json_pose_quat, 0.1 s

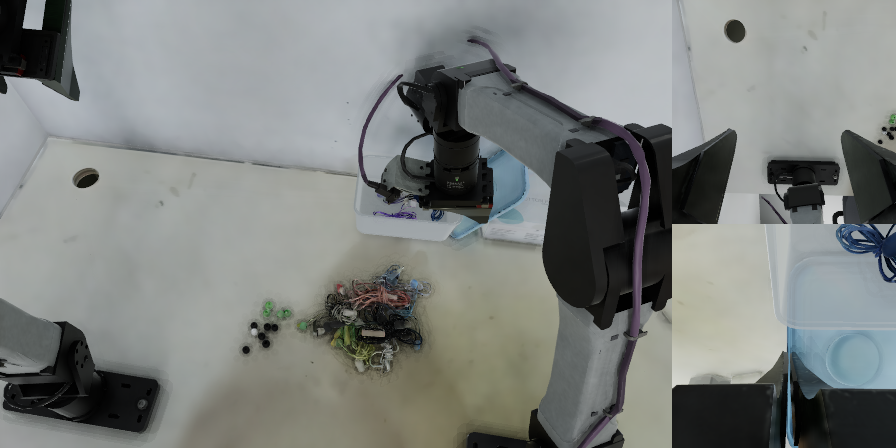R 332 -208 85, -1 -18 -98, 100 2 -1, 2. L 280 359 313, 48 1 -88, 2 -100 0, 87. Camera -107 -58 715, 53 8 -85, 16 -99 0
{"right": {"position": [0.332, -0.208, 0.085], "rotation": [0.061, 0.698, 0.710, -0.069], "gripper": 0.002}, "left": {"position": [0.280, 0.359, 0.313], "rotation": [0.004, -0.969, -0.008, -0.247], "gripper": 0.087}}

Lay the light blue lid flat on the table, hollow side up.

{"right": {"position": [0.330, -0.214, 0.107], "rotation": [0.063, 0.698, 0.710, -0.071], "gripper": 0.000}}
